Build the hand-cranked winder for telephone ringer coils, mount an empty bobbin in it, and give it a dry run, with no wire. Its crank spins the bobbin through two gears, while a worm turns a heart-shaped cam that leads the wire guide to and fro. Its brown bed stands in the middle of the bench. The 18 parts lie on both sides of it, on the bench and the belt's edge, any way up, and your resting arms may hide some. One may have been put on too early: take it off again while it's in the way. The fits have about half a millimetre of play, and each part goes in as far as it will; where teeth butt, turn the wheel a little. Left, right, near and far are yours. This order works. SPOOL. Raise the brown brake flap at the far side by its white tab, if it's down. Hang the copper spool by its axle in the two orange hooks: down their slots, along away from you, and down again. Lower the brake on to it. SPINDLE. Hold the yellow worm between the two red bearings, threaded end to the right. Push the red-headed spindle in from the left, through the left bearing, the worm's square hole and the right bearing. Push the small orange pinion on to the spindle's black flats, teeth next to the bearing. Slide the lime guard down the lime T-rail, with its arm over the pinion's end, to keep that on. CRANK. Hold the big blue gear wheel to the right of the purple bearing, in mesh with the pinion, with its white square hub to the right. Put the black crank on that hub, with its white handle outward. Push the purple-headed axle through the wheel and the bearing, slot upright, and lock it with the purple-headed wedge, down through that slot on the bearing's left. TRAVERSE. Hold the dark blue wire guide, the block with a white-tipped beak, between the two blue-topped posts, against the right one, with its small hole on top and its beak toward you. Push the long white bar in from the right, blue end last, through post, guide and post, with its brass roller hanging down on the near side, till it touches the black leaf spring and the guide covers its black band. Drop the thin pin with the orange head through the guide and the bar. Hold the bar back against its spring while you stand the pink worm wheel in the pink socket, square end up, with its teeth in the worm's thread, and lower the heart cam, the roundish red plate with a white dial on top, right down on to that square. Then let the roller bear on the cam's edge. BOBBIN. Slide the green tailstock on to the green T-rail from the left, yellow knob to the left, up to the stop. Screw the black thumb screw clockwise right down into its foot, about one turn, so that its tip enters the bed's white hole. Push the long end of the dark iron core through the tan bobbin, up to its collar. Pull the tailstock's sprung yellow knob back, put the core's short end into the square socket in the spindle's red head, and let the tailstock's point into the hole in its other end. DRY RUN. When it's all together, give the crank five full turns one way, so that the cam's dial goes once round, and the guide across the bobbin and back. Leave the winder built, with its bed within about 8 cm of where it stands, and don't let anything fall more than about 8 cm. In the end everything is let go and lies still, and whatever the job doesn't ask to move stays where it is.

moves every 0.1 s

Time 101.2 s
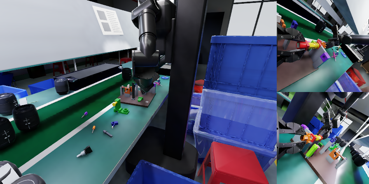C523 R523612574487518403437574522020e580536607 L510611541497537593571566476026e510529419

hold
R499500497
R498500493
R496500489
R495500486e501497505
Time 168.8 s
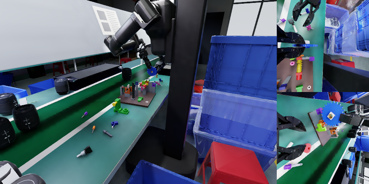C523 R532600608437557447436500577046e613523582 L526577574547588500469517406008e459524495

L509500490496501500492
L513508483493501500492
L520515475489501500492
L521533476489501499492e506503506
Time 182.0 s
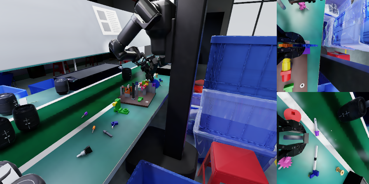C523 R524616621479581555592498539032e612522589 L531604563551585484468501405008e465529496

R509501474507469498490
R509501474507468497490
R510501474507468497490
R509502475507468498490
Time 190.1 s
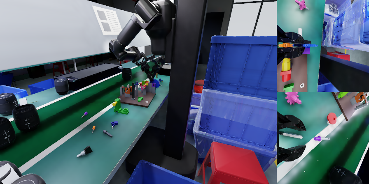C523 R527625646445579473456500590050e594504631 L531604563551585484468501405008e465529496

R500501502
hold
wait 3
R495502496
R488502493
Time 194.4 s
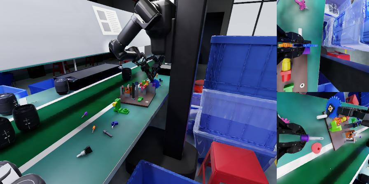C523 R530613613459574448423502564018e591490638 L531604563551585484468501405008e465529496

R514496476498489501490
R522495464497484502490
R528496456497480502490
R525497458497483502490
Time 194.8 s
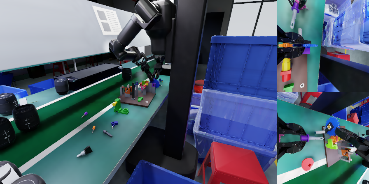C523 R540612599471572437410502544018e591491637 L531604563551585484468501405008e465529496

R519498466497486502490
R512499477498491501490
R506499486499495501490
R502499494
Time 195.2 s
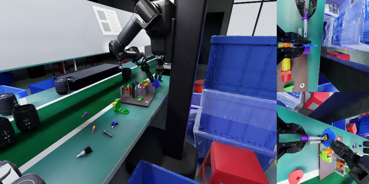C523 R545611590478570432405501532018e592492637 L531604563551585484468501405008e465529496

R500500498
hold
hold
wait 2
R500500498501500501490 L499500500
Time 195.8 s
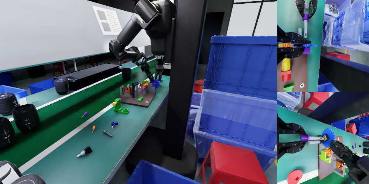C523 R545611590477570432405501532018e592492637 L531604563551585484468501405008e465529496

R500501497502499503490 L499499500
R500500493
R498500490
R497499490
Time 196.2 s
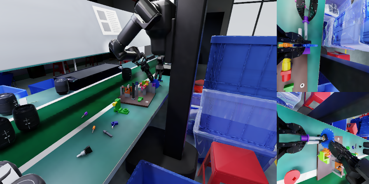C523 R544611587476570433405498531018e592492637 L531604563551585484468501405008e465529496

R498499491
R499500495 Le504504498
R500500498 Le504505498
hold
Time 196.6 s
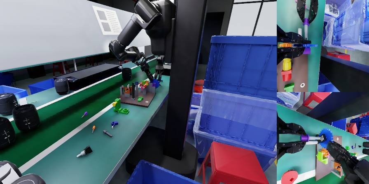C523 R543611586476570433405498532018e592492637 L531603563551585484468501405008e466530495

hold
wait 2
R500500496
R498499493
R497499490
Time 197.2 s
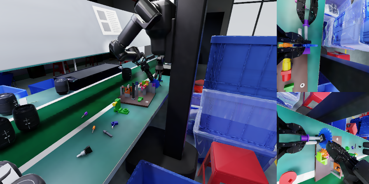C523 R543611584477570433405498531018e592492637 L531603563551585484467501405008e466530495

R496500488
R497500490
R498500492
R499500496
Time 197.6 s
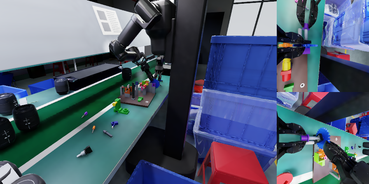C523 R542611581476570433405498531018e593492636 L531603563551585484467501405008e466530495

Le504504498
Le504504498
hold
R499499497 L499500500500500501514
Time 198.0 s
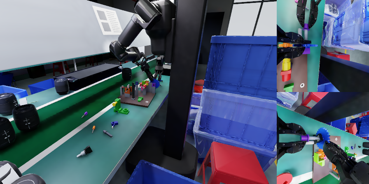C523 R542611580476570433405498531018e593492636 L531603563551585484468501405009e467531495

R498499494
R498499493
R496499493 L500500500500500500495
R497499495 L501500500500500500492
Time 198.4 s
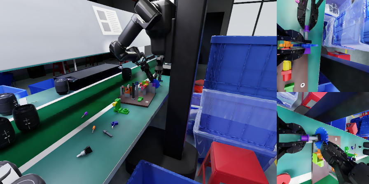C523 R541612578476571433405498532018e593493636 L531603563550585484468501405016e467531495

R499499497 L501500500500500500493
hold
hold
hold
R499499495
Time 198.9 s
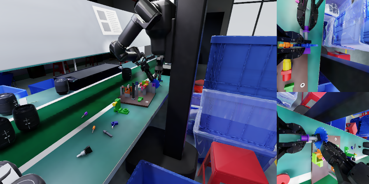C523 R541612578476571433405498532018e593493636 L531603563550585484467501405012e467531495

R497498492
R495498486
R494499481
R494499482
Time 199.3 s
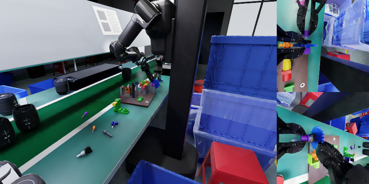C523 R539612573476571433405498532018e594494635 L531603563550585484468501405012e467531495

R496499487
R498499491
R498499494
R499499496 Le504504498
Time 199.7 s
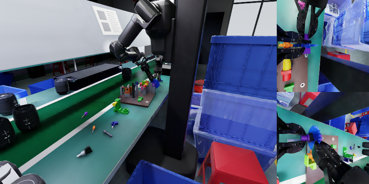C523 R538612570476571433405498532018e595495634 L531603563550585484467501405012e467531495

R500499497 Le504504498
R500499498
R500499498
R500499498
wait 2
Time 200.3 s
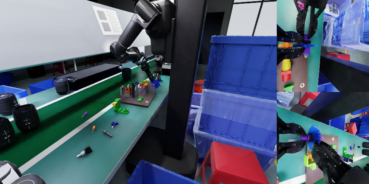C523 R538612570476571433405498532018e595496634 L531603563550585484467501405012e468532494

hold
hold
hold
R500499499500500500520 L500500500500500500528
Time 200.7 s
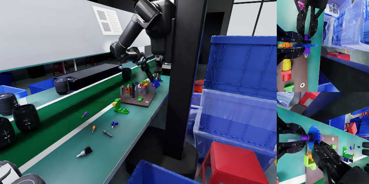C523 R538612570476571433405498532019e595496634 L531603563550585484467501405015e468532494

R500499499500500500520 L500500500500500500528
R500500500500500500517 L500500500500500500521
R499501502501501501507 L500500500500500500508
R498501503
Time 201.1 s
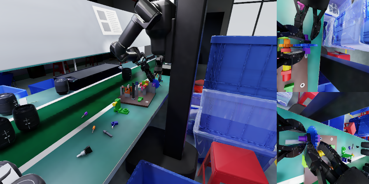C523 R538611568476570433405498532036e595495634 L531603563550585484468501405039e468532494

R501502504
R500502504
R500502503
R500501502
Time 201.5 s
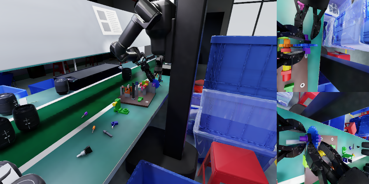C523 R538611569476570433405498532036e595495634 L531603563550585484468501405039e468532494

hold
R501496505 L496494501
R503491509 L493489502
R505481518500501499500 L484478503501498500500
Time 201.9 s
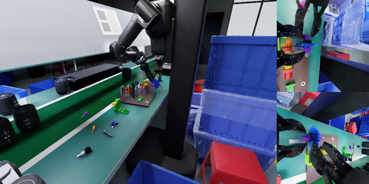C523 R539609572475571434406498533036e591490637 L529600563551585484468501405039e466531492

R507474526500502499500 L476470503501497500500
R500472539503511497500 L463476494503488501500
R494474547505521494500 L455486485504479501500e467486448
R494477545505523493500 L448494474504473501500e469482430
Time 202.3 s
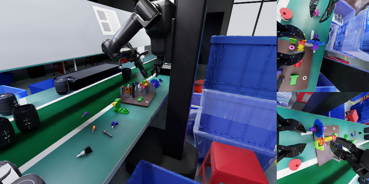C523 R535598590464575445416499554036e576471645 L514593559552585498490504401039e458527477

R494480543505523493500 L444495470504471502500
R493483535504519495500 L444496467504470500500
R494486528504515496500 L446496468505469500500
R496491517502510497500 L446497468506468500500e502467427
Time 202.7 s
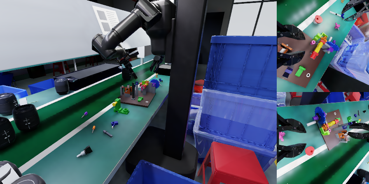C523 R532592603457581460432500574036e566459646 L490592546545585527534512407039e455519445

R497494510501506498500 L449496468507468500500e505461433
R498497504501503499500 L449497467507469502500
R499498501 L454497467509469501500
L461497468510469501500
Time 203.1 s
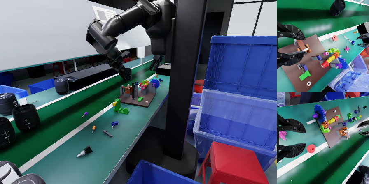C523 R531590605456582462435500576036e565456646 L468591534524580556572524435039e461504421

L464497469511469501500
L470496472513471501500e517467471
L472498471513471502500e514471478
L474499470512471502500
